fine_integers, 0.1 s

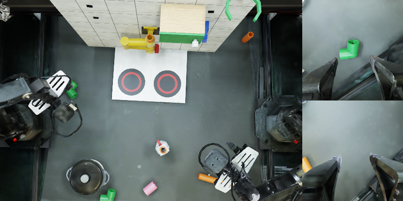R -89 -218 145, 44 16 -88, 78 -55 29, 47. L 99 307 96, 3 -14 -99, -72 68 -12, 56. Camera -2 0 949, 9 1 -100, 1 -100 -1
-8888,-21846,14510,26044,14464,7340,4711,9944,30736,9552,12228,-28557,2154,5552

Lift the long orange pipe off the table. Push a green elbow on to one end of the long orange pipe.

-12595,-22513,13196,25992,15767,5539,4802,9962,30988,9145,12359,-28550,1917,5568
